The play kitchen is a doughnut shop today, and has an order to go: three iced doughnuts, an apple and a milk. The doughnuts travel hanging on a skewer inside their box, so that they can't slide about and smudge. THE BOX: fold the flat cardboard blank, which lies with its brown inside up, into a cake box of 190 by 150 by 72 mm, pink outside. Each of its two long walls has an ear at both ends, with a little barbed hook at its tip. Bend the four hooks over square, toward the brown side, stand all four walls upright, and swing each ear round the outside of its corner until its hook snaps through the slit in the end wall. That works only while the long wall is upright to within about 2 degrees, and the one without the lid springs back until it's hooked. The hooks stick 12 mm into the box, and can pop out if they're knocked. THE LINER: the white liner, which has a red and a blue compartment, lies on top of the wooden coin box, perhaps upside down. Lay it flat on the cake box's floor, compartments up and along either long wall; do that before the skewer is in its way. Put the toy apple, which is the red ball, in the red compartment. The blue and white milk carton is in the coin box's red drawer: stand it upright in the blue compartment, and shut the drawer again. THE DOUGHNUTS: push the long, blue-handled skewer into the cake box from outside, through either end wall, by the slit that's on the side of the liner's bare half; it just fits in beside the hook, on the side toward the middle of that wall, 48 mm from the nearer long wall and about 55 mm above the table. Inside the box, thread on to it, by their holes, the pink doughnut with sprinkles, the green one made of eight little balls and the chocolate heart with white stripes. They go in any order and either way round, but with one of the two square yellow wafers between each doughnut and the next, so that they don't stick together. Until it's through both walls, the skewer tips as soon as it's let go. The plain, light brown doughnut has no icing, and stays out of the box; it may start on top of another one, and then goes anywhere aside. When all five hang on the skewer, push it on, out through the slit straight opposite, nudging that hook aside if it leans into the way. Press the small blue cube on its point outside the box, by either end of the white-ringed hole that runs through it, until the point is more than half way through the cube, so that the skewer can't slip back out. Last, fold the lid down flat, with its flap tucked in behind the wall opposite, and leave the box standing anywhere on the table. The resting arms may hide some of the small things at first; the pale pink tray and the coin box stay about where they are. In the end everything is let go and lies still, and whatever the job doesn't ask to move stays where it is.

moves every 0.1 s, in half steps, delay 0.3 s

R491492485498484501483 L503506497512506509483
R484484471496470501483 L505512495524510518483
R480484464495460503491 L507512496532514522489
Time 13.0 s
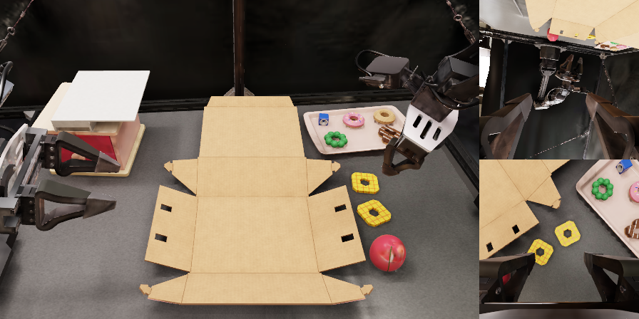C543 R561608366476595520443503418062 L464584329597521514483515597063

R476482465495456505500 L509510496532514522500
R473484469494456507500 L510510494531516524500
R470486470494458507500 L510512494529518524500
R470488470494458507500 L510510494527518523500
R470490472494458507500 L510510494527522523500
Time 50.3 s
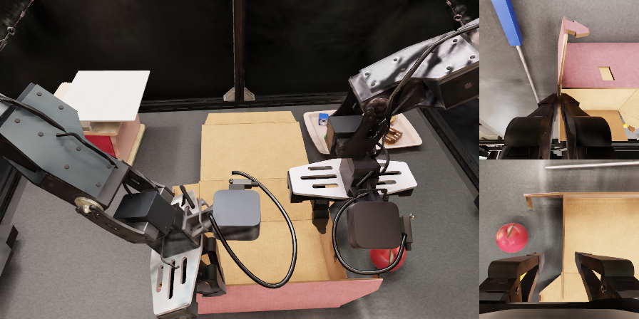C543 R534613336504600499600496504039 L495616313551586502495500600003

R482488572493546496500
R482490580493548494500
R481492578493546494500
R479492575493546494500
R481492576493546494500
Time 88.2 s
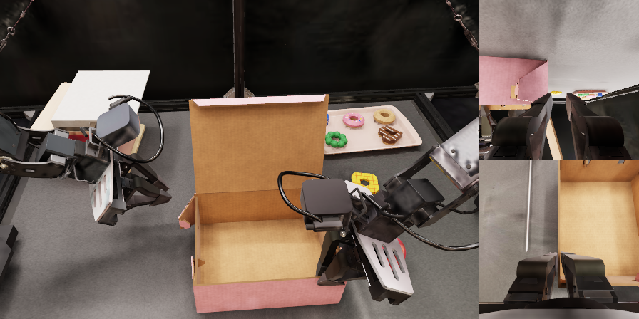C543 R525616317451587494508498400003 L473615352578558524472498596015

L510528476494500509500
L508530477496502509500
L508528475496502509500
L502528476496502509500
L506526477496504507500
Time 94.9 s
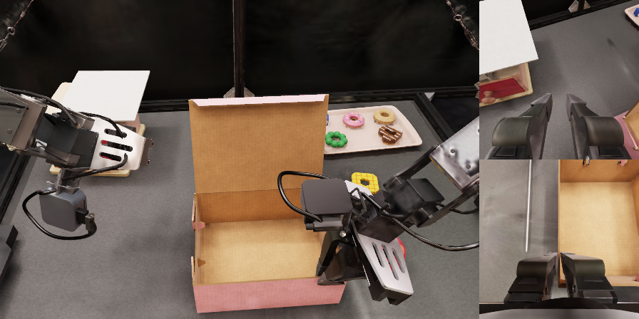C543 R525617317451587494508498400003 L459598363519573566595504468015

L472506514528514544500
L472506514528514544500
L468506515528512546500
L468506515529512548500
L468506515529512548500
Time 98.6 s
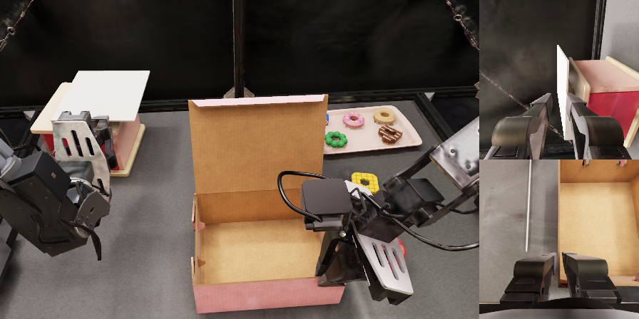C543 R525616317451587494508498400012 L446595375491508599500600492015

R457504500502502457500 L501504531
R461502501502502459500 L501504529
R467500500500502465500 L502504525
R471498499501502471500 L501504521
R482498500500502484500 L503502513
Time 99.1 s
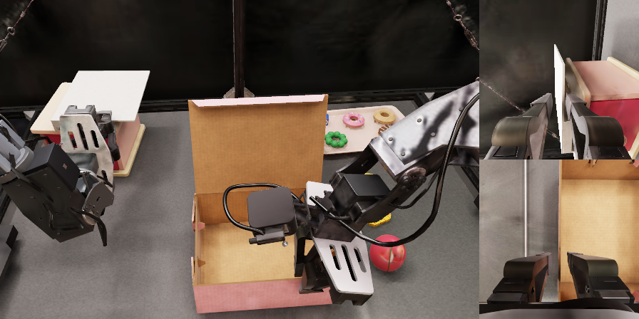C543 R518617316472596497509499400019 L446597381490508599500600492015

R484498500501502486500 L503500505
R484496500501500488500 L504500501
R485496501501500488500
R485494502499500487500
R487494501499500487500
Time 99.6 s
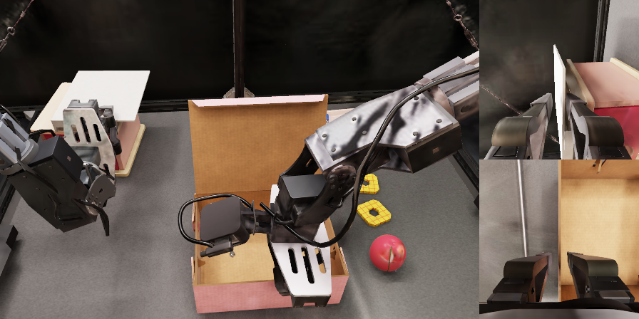C543 R513618316489599498508499400019 L445597385491508599500600492015

R485494501500502490500
R487494503500502490500
R491494502
R495496503
R496494501
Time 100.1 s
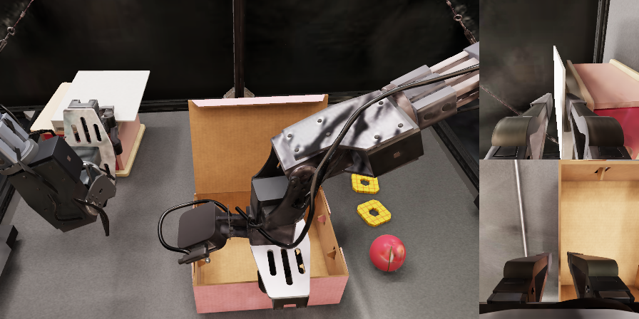C543 R510618316498600499507499400019 L446598385491508599500600492015

R498494500
R500494502
R498494501
R498494501
R498496501
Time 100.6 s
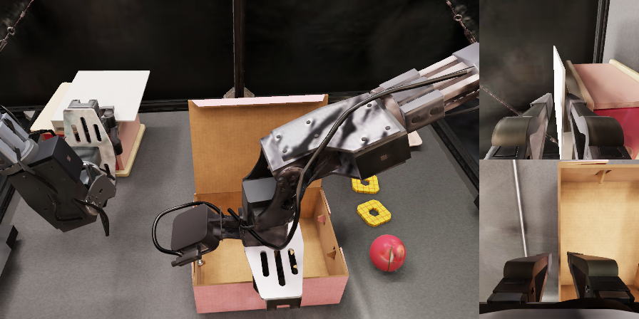C543 R510618316501600499507499400019 L446598385491508599501600492015

hold
hold
hold
R500498500500498502481 L500500500500502500484
R498496500500498502481 L500500500500502498484
R500496500500500502492 L500500500500500498494
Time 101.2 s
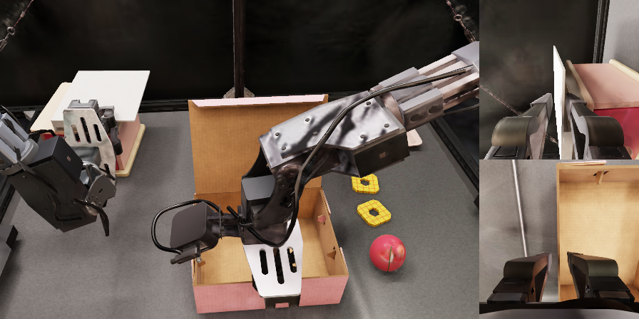C543 R510618316501600499507499400019 L446598385491508599501600492015

hold
hold
hold
R492496508500516500498 L500484500510500494497
R480498514500532498498 L499466498521498489497
R470496521500542500498 L497456497520498476497
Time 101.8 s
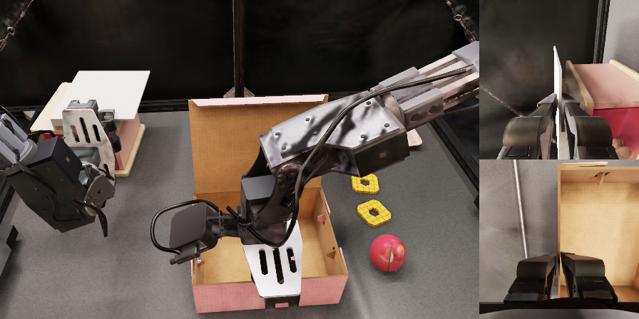C543 R509618316500600498507498400003 L446598385492508599501600492003

R468504523500544498498 L497458495512500468497
R466506522500544498498 L498458493506500460498
R465508524500542498498 L496456493506500458497
R467508525500542498498 L494458490506500458498
R466508529500544498498 L494460490506500458498
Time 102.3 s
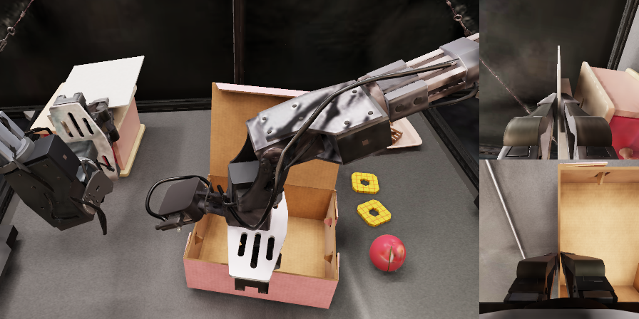C543 R505616319499600498481498402003 L444591385490500600519598501003

R470508532500544498498 L494462490504500458498
R468508531500544498498 L496464491504502458497
R472508532500544498498 L496466491507502456498
R473508535500542498498 L496470491507502456498
R474508537500542498498 L496472491506500458498
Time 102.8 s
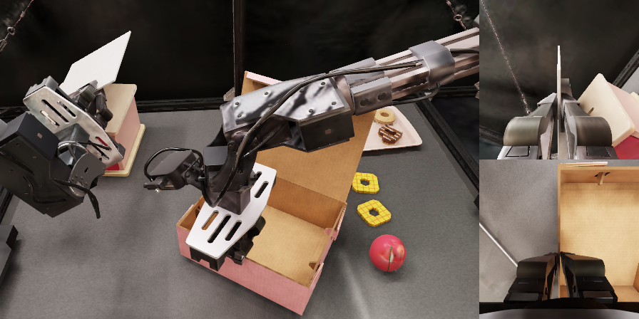C543 R498616325499600498449498414003 L443583384489501599551586505003

R474510539500544498498 L496474491506500458497
R476508539500544498498 L499478489506500458498
R477506542500544498498 L499478489507502456498
R481506543500542498498 L499480489507502456498
R481506543500542498498 L500482492507502456498
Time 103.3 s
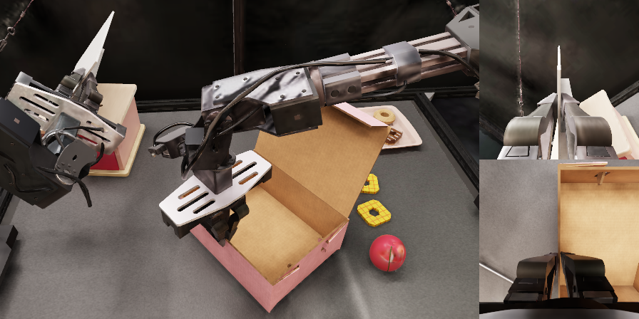C543 R493616333498600498423498436003 L440577382488501599577564509003

R485508546500544498498 L498488491507500456497
R485506546500544500498 L498490491507500456497
R489508547500544498498 L498494491507500456498
R489508547500544498498 L500494492507502456498
R493508546500542498498 L500498492507502456498
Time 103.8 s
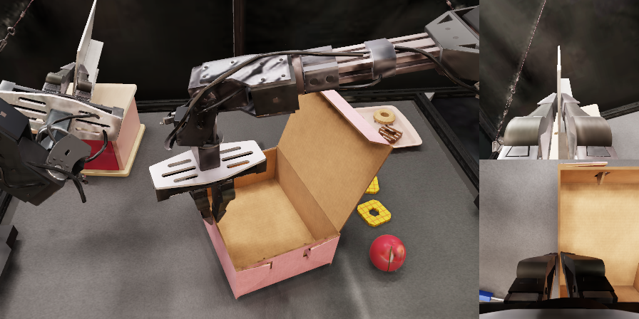C543 R489616342498600499406498466003 L439574381487501599594533512003

R494508548500542498498 L498500491507502456498
R497506547500544498498 L498500491506502458498
R499508547500544498498 L498500491507500456498
R501508548500544498498 L496502491507500456497
R503508548500542498498 L498506491507500456498
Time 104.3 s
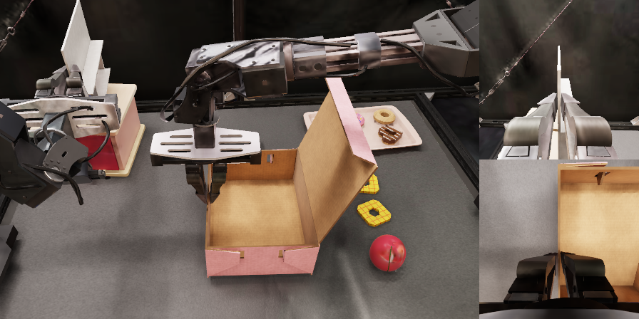C543 R488616352497600499400497500003 L437575380487501599599499513003

R505508547500542498498 L498510491508502459498
R507508547501544496498 L498512491508502459497
R509506546500544498498 L498516491508502459497
R511508546500544498498 L500518492508502459498
R514508545500544498498 L500522492508500459498
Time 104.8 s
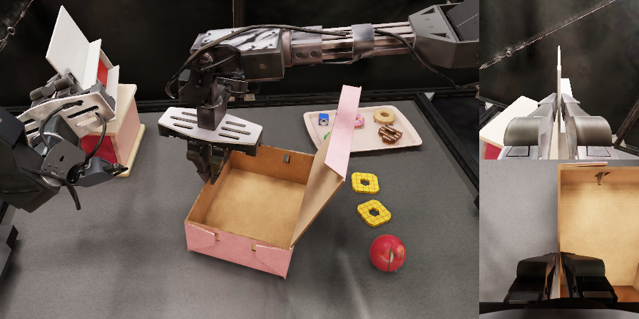C543 R488616362497600500406497534003 L435576379486502599592464514003

R519506542501544496498 L500524492506500458498
R521506540501542496498 L498526491508500459498
R523502539500542498498 L498528491508502459498
R526498537500542498498 L498532491509502457498
R526494537500544498498 L498534491509502457497
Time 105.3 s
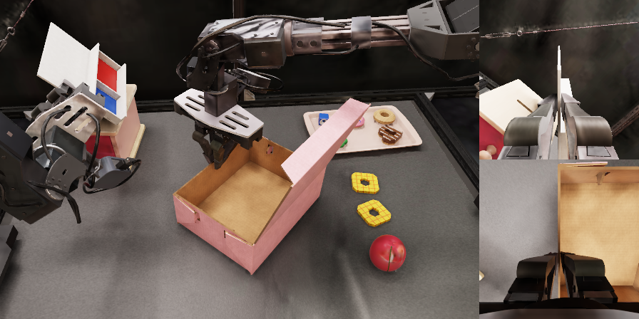C543 R490617371498600500424498565003 L434581378485501599574434512003

R526494535500544498498 L498536491508500459498
R527494533502544500498 L498538491506502458498
R528496529502544500498 L498538491506502458498
R528494529500542500498 L496538491508502459498
R531498526500542498498 L496540491508500459498
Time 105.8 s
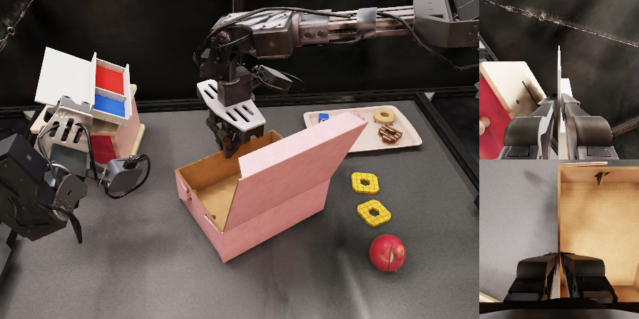C543 R495618379499600500450499587003 L432588377484501599547412508003

R531498526500542498498 L496540493508500459498
R521498515500528500498 L498528493504500474498
R513498507500512498498 L499524494506502477498
R506498501 L499524494504502474498
R507498498 L498524493504502476498
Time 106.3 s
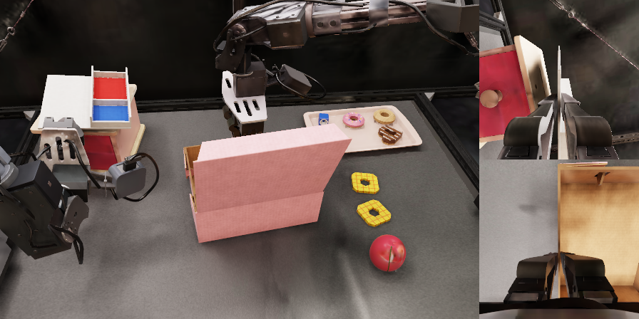C543 R500618385499600501480499598003 L431596376484501599517402504003

R505498497 L497518495504502483497
R505498497 L499514496504502493498
R505498497 L501514496
L501512496
L503512497
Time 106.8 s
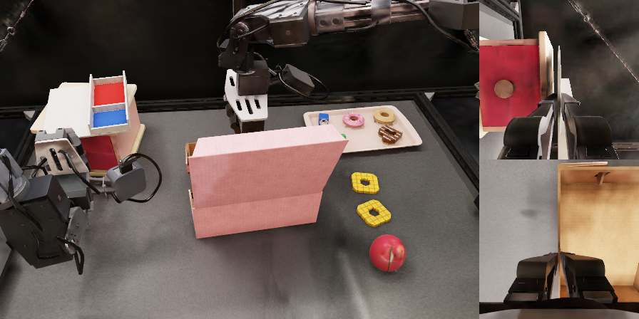C543 R501618385499600501483499599003 L431601375484501599501400501003

L505512497
L503514497
L503508497
L505506497
L505504497
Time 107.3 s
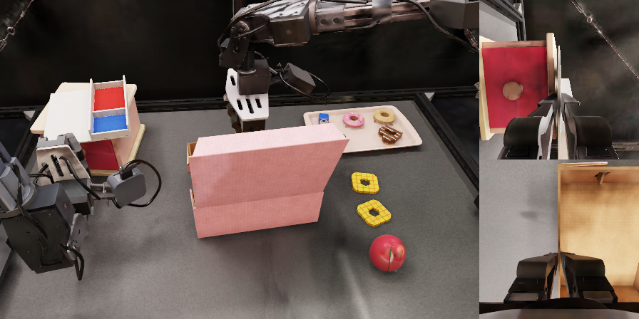C543 R501617385500600501484499599003 L430603375484500599502400500003

L505502497
L505504497
L505504497
L505502497
L505502497
L505502497
L505502497
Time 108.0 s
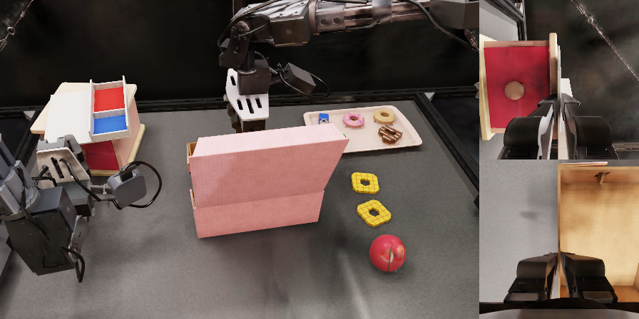C543 R501617385500600501484499599003 L430604375484499599501400500003

hold
hold
hold
hold
R498500500500500500524 L500500500498500500524
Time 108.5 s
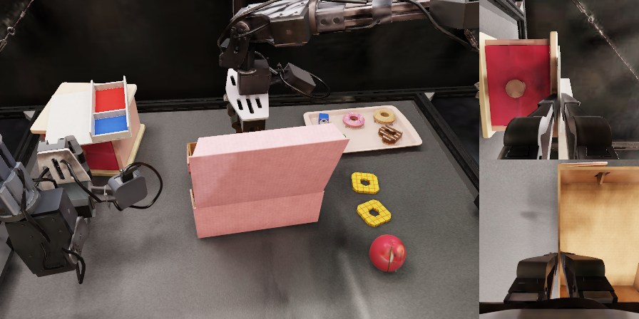C543 R501617385500600501484499599003 L430604375484499599500400500003

R500500502500500500524 L500500500498500500524
R498500500500500502517 L498498501500500500517
L495496503
L495496503
L495496503
L495496503
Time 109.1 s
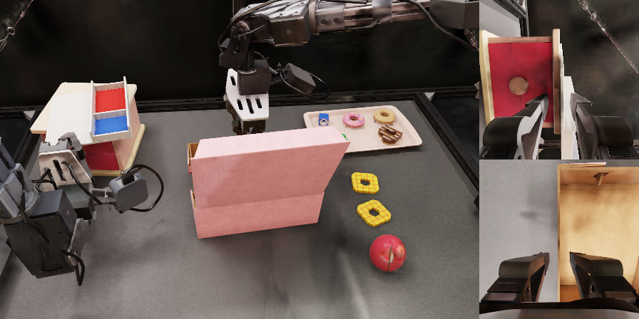C543 R501617385500600501484499599025 L431605374485501599501400501025

L496498501
L496498501
R500484500 L500498482
R500466498 L505498464
R500450502 L510498449
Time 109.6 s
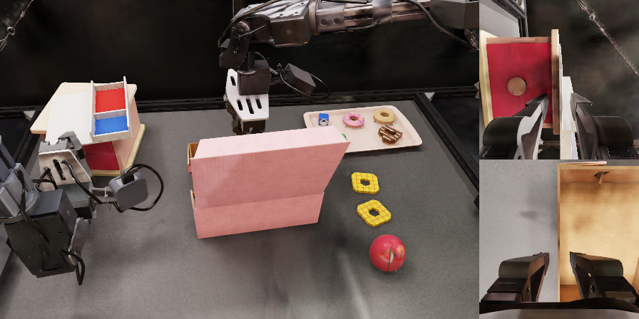C543 R501617385499600501484499599025 L431604375485500599501400500025

R495442503 L516498442
R514440493501492502500 L513494462497496487500
R536440480501482502500 L515490481494492476500
R541450477502482500500 L512488495494492474500
R549462467500474498500 L511490499493488469500
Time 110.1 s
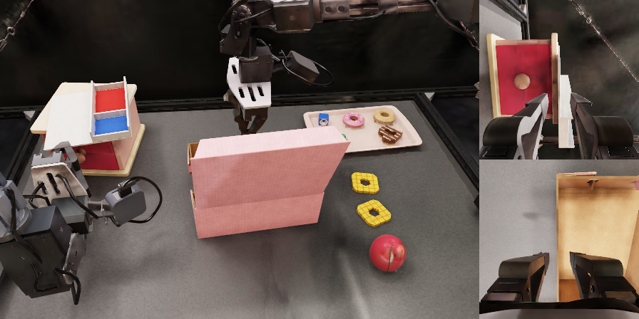C543 R502610385500600501483499599025 L432604367485500599500400500025

R554468458500464498500 L513492499492484465500
R540478464500470500500 L513496499492488473500
R540480462500470500500 L513496499493486471500
R548482456499466498500 L515496499492486467500
R538484462499472498500 L512498501494488474500
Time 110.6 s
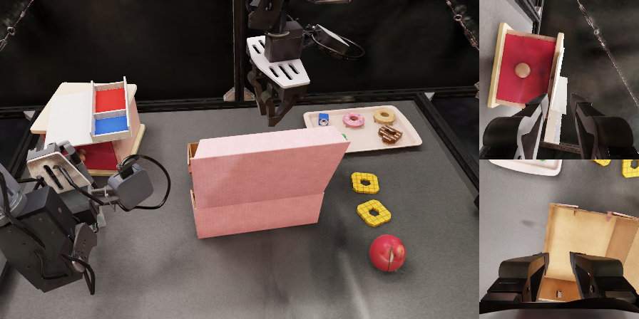C543 R513599380499600501466498594025 L434602365477508597480402504025

R541486459500470498500 L513496499493486471500
R549488452500464498500 L517496498492484467500
R537492460500472498500 L515496499494486474500
R540492456500470498500 L516496502495486472500
R547494450499464496500 L518496500494484468500
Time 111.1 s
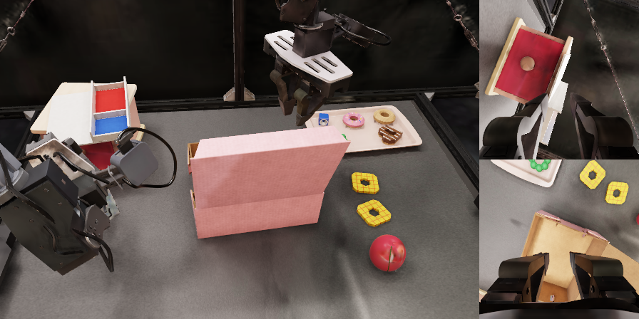C543 R523594373498600501446498584025 L435601365470518594461408505025

R537498458499472498500 L516496500494486474500
R538500454500470498500 L516494500494486474500
R544502447501464496500 L520494501494484468500
R536502455501470496500 L520494503495486472500
R537506451499470496500 L520494503495484472500
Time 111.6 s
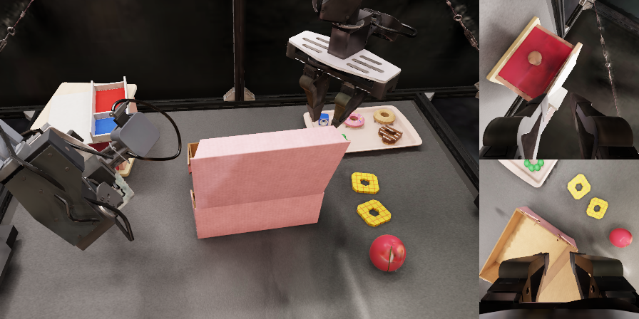C543 R532590364498600501428498570025 L436600365463528589443418503025

R542510445499464496500 L522492501493482469500
R534512453499472496500 L520492501494486474500
R533518448501470496500 L520494503494484474500
R539522442501464496500 L524492502496482468500
R528520451501470496500 L520492503496486474500
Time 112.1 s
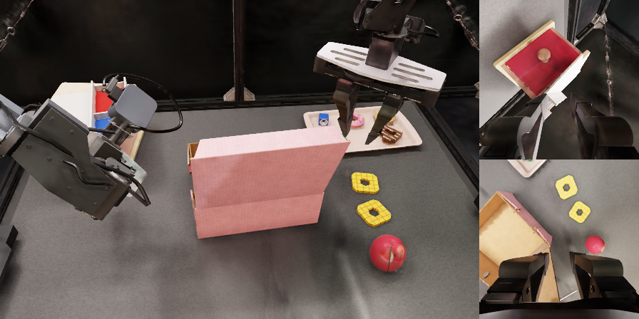C543 R542588354497600500414498551025 L438599366459539582428430497025

R529528449501470494500 L522492503495484472500
R534536445501464494500 L526490504493480469500
R526532453499470494500 L523492506496486474500
R524542454501468496500 L523490506496484474500
R525556450501466496500 L525490506495480470500
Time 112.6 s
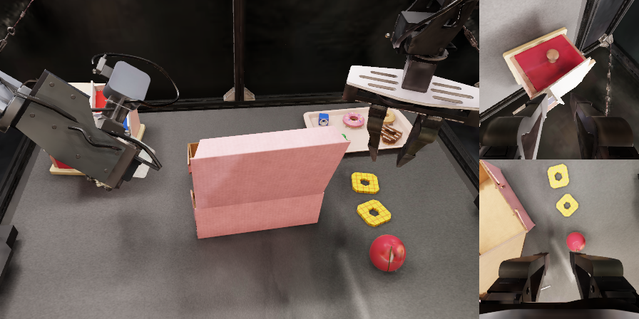C543 R549590343497600500405497531025 L441598366456550575418444489025

R519548457501470496500 L521490507496484474500
R515558463501468494500 L523488508496484472500
R514572466501464494500 L527488507497480470500
R511562472501472494500 L525488508497484477500
R509570480502476492500 L522488510497484477500
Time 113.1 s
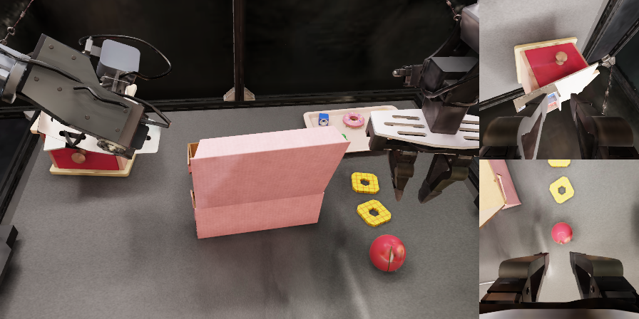C543 R555597334496600499400496508025 L443597366456560566411459478025

R506584483502478492500 L522488510496482474500
R506584485502478492500 L522488510496484474500
R505558489501486494500 L524486512496480472500
R506534493501494494500 L528484513496476468500
R505524495501496494500 L527484517496470466500
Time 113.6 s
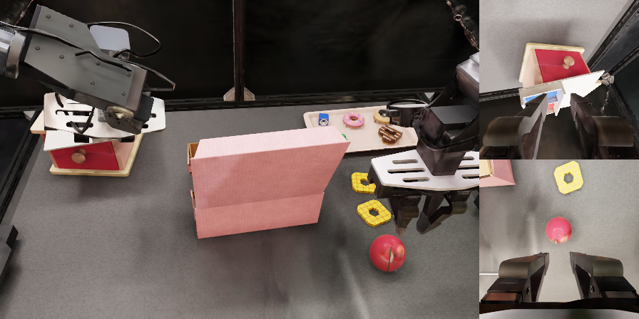C543 R556609329496600499401496489025 L445596367457569558410473465025

R505520497502496492500 L526482519496468466500
R505520497502496492500 L523482522496468466500
R505518497502498492500 L523482524496468466500
R503512497 L519484525496468468500
R500506498 L517484525495468470500
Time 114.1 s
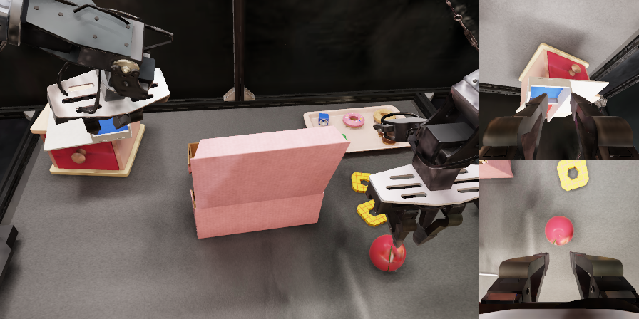C543 R556613329497600499401496485025 L448594370461580546416490446025

L514484526497466470500
L512484528497466470500
L510486527497466470500
L508486527496466472500
L505486528496464472500
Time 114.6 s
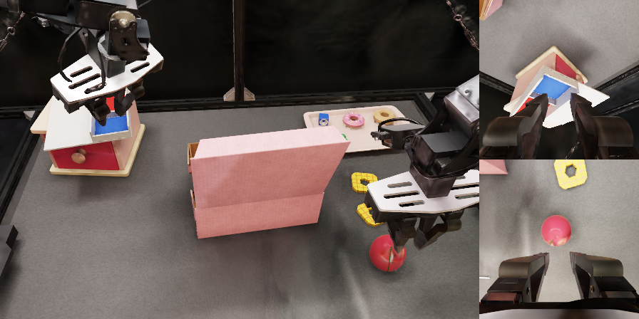C543 R557615328499600500401499484025 L449593374467589532434503425025

L504488528496464474500
L502490527496464474500
L500490527496464474500
L500488527498462475500
L499490529497462477500
